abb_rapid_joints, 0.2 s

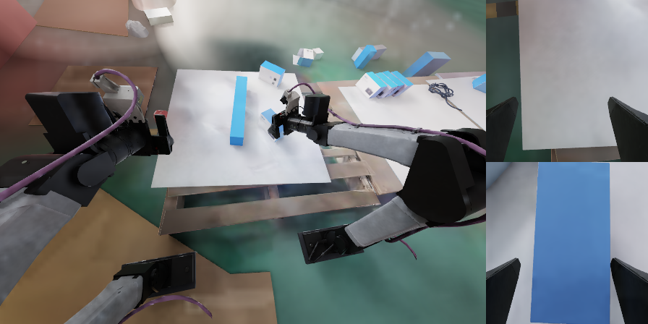R joints 8 109 64 9 -16 -11, 487 -190 69, 74 38 -56, 46 -89 1, 86. L joints -5 76 60 -21 2 2, 378 261 187, 79 -11 -60, -14 -99 0, 87. Camera 113 57 557, 39 -12 -91, -14 -99 7
T_ROB_R: MoveAbsJ [8.2,109.1,64.3,9.4,-15.9,-11.5], vmax, fine, tool0;
T_ROB_R: g_MoveTo 85.7;
T_ROB_L: MoveAbsJ [-5.2,75.6,59.8,-21.3,2.3,1.9], vmax, fine, tool0;
T_ROB_L: g_MoveTo 86.7;

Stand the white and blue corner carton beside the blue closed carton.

T_ROB_R: MoveAbsJ [8.2,111.8,64.8,10.9,-14.8,-10.4], vmax, fine, tool0;
T_ROB_R: g_MoveTo 86.5;
T_ROB_L: g_MoveTo 87.0;
